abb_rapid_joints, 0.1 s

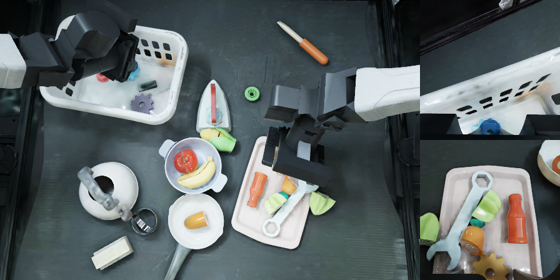R joints -5 93 50 -40 -35 -78, -14 -173 18, -55 20 -81, 33 94 1, 69. L joints 26 88 44 -8 -17 -20, 211 178 41, 57 -36 -74, -55 -84 -1, 23. Camera -118 -10 718, 21 0 -98, -2 -100 -1
T_ROB_R: MoveAbsJ [-4.8,93.3,50.3,-39.9,-35.1,-78.4], vmax, fine, tool0;
T_ROB_R: g_MoveTo 68.9;
T_ROB_L: MoveAbsJ [26.5,87.5,44.3,-8.0,-17.3,-19.5], vmax, fine, tool0;
T_ROB_L: g_MoveTo 22.9;

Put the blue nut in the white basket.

T_ROB_R: g_MoveTo 68.8;
T_ROB_L: MoveAbsJ [26.5,87.6,44.1,-7.9,-17.3,-19.5], vmax, fine, tool0;
T_ROB_L: g_MoveTo 3.0;
